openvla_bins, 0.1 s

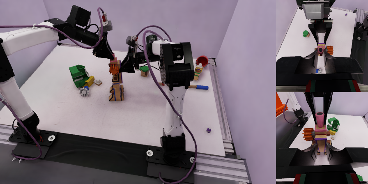R -85 -120 876, -99 16 5, -7 -69 72, 31. L -120 -170 823, 88 27 40, 9 71 -69, 18. Camera 727, 0 -70 -71

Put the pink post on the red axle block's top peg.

128 128 128 128 128 128 54 129 128 128 126 125 130 10
